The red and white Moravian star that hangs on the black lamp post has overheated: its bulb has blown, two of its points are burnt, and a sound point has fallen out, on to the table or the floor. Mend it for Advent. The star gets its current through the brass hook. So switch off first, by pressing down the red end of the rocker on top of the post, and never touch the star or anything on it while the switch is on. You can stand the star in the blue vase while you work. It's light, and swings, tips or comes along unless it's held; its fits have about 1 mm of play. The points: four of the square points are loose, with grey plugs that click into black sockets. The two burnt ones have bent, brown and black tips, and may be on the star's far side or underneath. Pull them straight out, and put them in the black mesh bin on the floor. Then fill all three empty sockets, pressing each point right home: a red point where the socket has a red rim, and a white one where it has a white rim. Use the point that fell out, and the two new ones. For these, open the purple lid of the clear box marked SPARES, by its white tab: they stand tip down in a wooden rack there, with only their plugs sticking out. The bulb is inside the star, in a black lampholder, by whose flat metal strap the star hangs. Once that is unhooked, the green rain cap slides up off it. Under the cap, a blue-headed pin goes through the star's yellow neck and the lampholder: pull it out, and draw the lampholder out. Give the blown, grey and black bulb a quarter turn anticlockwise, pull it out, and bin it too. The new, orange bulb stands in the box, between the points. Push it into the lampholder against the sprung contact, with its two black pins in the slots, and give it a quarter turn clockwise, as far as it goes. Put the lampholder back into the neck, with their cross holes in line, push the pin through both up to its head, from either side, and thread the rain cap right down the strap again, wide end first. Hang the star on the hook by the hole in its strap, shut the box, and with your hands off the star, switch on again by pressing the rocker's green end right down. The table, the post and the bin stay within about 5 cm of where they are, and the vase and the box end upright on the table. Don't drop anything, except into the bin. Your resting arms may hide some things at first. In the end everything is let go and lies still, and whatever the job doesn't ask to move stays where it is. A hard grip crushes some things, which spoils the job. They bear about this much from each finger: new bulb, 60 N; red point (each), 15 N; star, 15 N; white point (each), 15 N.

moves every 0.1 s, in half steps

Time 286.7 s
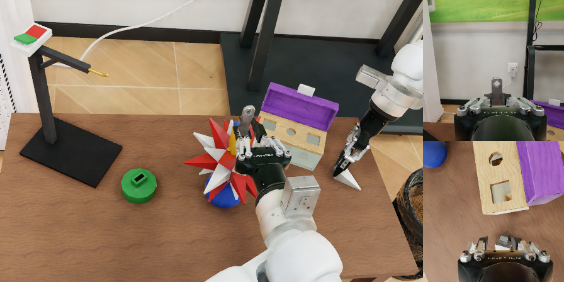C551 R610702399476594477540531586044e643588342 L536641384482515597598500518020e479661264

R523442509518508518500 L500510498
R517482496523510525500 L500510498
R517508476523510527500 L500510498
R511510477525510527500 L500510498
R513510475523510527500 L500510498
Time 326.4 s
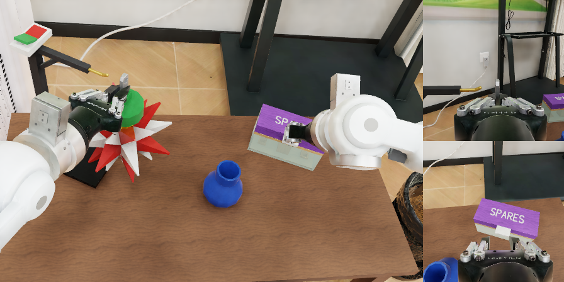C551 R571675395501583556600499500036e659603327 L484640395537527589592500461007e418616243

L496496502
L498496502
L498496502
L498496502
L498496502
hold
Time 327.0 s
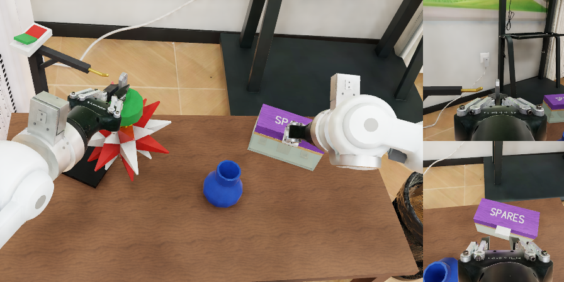C551 R571675395501583556600499500036e659603327 L484639395537527589592500461007e418616243

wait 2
L494500499500498500494
L488500501
L490498501
L488498501500496500494
L486500500
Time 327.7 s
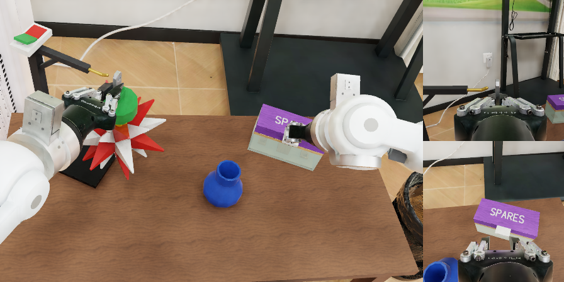C551 R571675395501583556600499500036e659603327 L481639395535527590593501463007e418615242

L490500501
L490500503
L487502505
L490500503
L490502503
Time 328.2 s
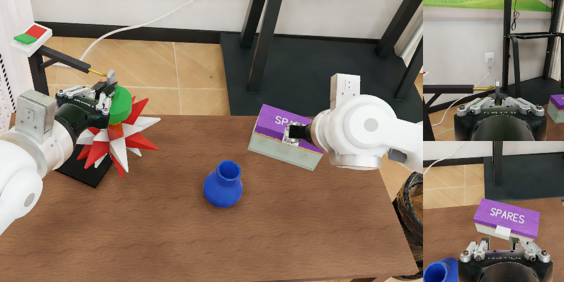C551 R571675395501583556600499500036e659603327 L478639396535526590593501463007e418614242

L487502505
L487504505
L487502505
L489502505
L489502505
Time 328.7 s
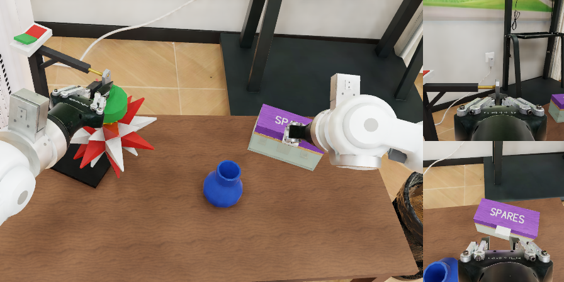C551 R571675395501583556600499500036e659603327 L477640396536527590593500463007e417613242

L485502506
L481502508
L500500500
L500500500
L504500498
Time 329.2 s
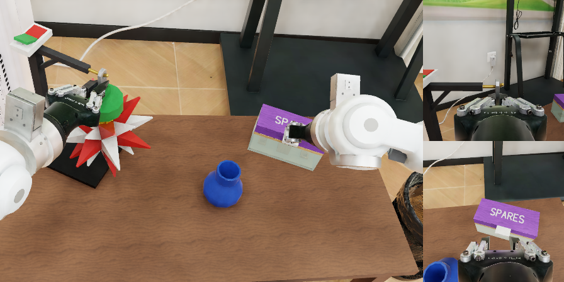C551 R571675395501583556600499500036e659603327 L475640397535527590593501464007e417613242

hold
hold
L496502504
L491504505
L487502507
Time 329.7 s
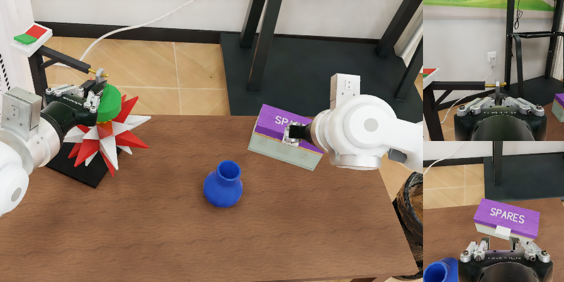C551 R571675395501583556600499500036e659603327 L473641397535527590593501464007e417613242

L489500507
L491498505
L496498504
hold
hold
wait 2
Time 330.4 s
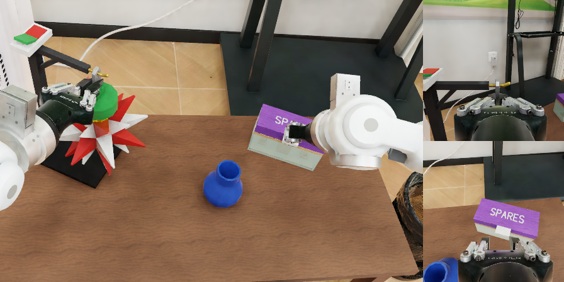C551 R571675395501583556600499500036e659603327 L472641398535527590593501464007e417613242

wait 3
L502502498
L502504498
L502504498500500500528
L500504498498500500528
L500508498498500500523
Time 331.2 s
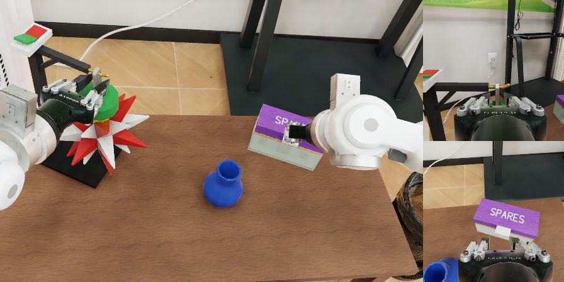C551 R571675395501583556600499500036e659603327 L472640398535526590593500464030e417613242

L500508498498500500507
L498508498
L498508498
L498506498
L500504498
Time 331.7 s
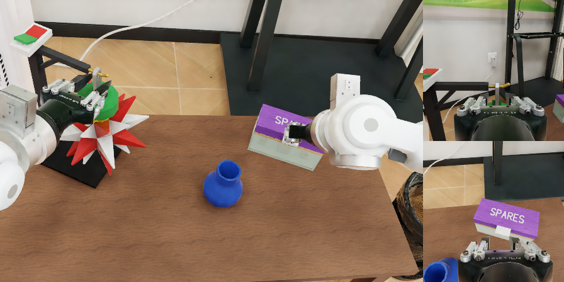C551 R571675395501583556600499500036e659603327 L472641398535526590593500463033e417611242

L489494473
L480484447
L476480433
L489490454
L484486466498486502500
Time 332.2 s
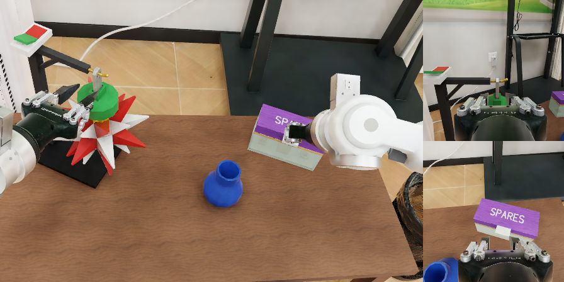C551 R571675395501583556600499500036e659603327 L466637388532526591594500466033e412593236

L471474470498474500500
L495480473498484502500e495452489
L503496478493482505500e512568453
L490484485494466497500e511614443
L485460492498458498500e507586471
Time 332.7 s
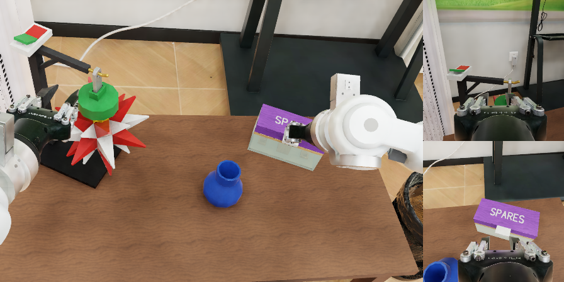C551 R571675395501583556600499500036e659603327 L458634383511529595599500489033e410577239

L485456488496452498500e513626471
L503456488498464498466e525668473
L475464487498458498466e539700478
L452456482500448498477e553702498
L467452488502456496500
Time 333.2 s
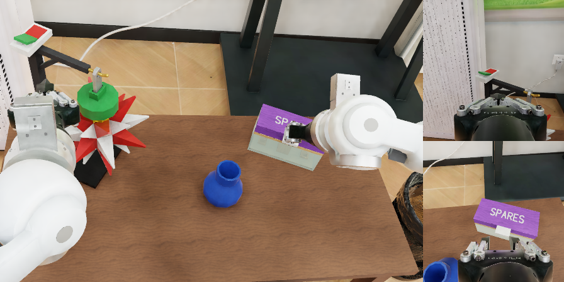C551 R571675395501583556600499500036e659603327 L451626379475532591597501526000e416609239

L486456496500464498500
L488462497500466496500
L500474502502482498500
L507488505
hold
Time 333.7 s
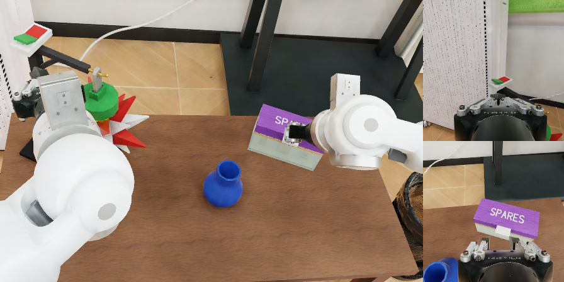C551 R571675395501583556600499500036e659603327 L449620378459533585590500544000e424626251

hold
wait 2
L487502527
L474504553
L464504566
L477502542
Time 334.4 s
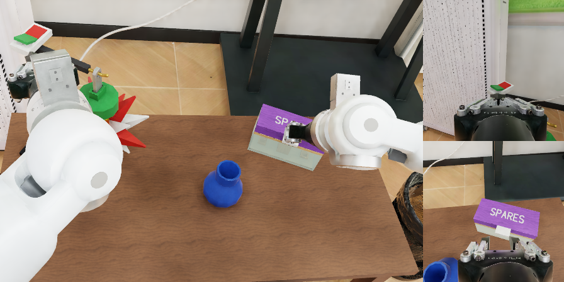C551 R571675395501583556600499500036e659603327 L445621386459533585590500543000e425627255

L479502538e489482525
L481502542e487478527
L475500543
L482502534
L487502529
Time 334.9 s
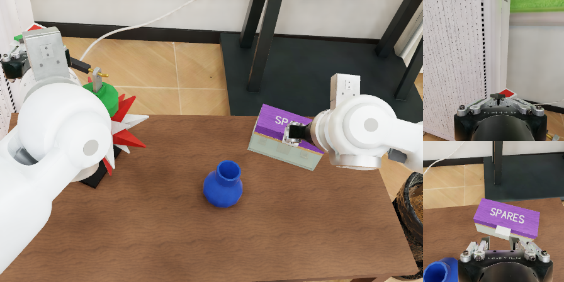C551 R571675395501583556600499500036e659603327 L440621396459533585590500544000e424624261

L490500521e490482513
L492506513e487478509
L493510509
L497514508
L497512506
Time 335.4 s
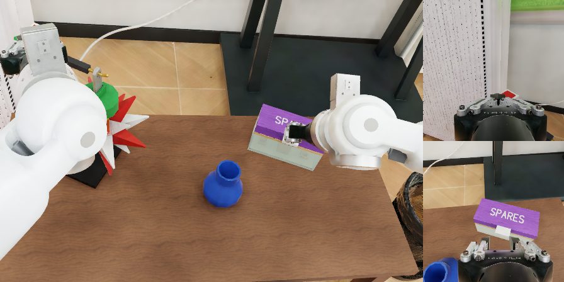C551 R571675395501583556600499500036e659603327 L438623399458533585590501544000e423622262

L497514506
L497512506
L500510502e494490501
L502504500e494490501
hold
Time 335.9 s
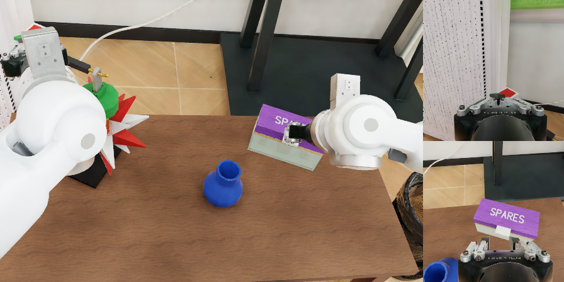C551 R571675395501583556600499500036e659603327 L438625400459533585590500544000e422621262

hold
hold
L500506500
L500512500
L500516500
L500518500
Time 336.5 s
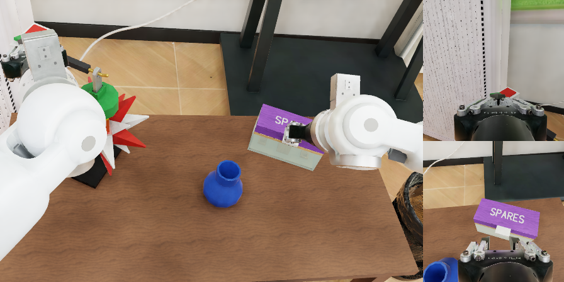C551 R571675395501583556600499500036e659603327 L438626400458532585590500544000e422621262

L500520500
L502522498
L502522498
L502524498
L502522498
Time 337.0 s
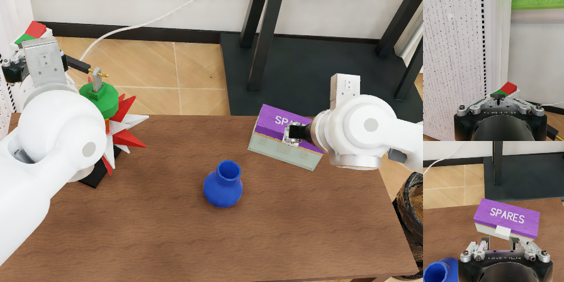C551 R571675395501583556600499500036e659603327 L437628400458531585590500544000e422622261

L504528498
L500500500500500500500
hold
hold
hold
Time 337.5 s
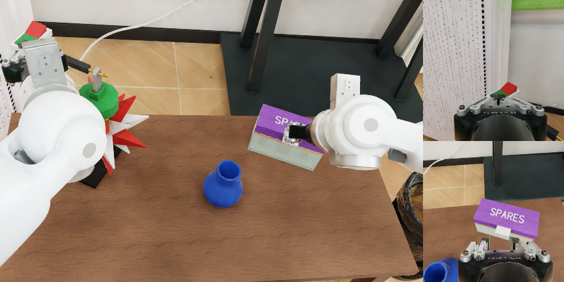C551 R571675395501583556600499500036e659603327 L437628401458530586590500544000e422622261

L508474487
L513442473
L525446457
L530470447
L534500448
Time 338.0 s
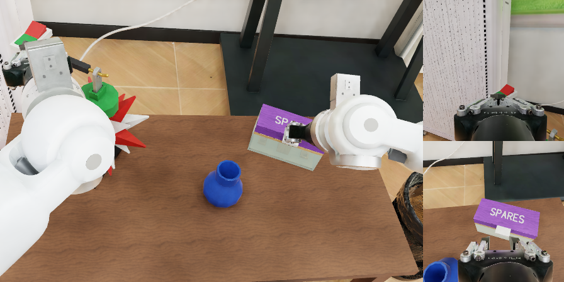C551 R571675395501583556600499500036e659603327 L442621391458531585590500544000e421619258

L522498468
L517498474502500500536
L513498471502500500536
L515500472500502500529
L513498477500500500511e506512487
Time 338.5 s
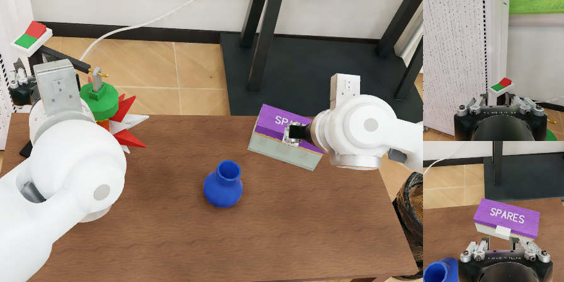C551 R571675395501583556600499500036e659603327 L446621384458531585590501544034e420618255

L510496483e509518489
L510498485
L508498487
L508498487
L508498487
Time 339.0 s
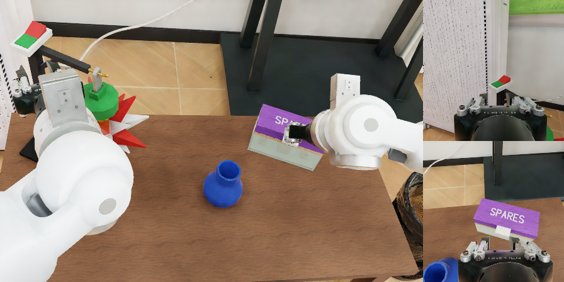C551 R571675395501583556600499500036e659603327 L448621381458531585590500544036e421620253

L505498489
L503498494e505510493
Le507510495
hold
hold
